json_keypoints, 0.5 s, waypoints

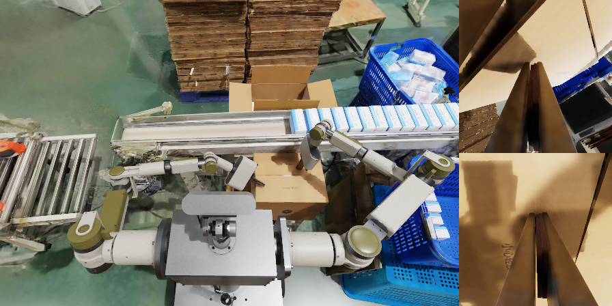R 454 -355 -40, -13 17 -98, -99 -2 13, 0. L 362 -161 -33, -14 -79 -59, 69 -51 52, 0. Camera -143 -34 1091, 52 2 -86, 1 -100 -2
{"right": {"points": [470.2, -375.1, 77.5, 464.0, -354.3, -41.0, 444.2, -354.7, -38.3]}, "left": {"points": [379.5, -65.4, 37.3, 369.2, -165.8, -28.3, 355.4, -155.7, -38.6]}}

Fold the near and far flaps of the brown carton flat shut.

{"right": {"points": [469.8, -375.5, 72.7, 463.7, -354.6, -45.8, 443.9, -355.0, -43.1]}, "left": {"points": [379.0, -65.3, 31.0, 368.6, -165.8, -34.4, 354.8, -155.6, -44.8]}}
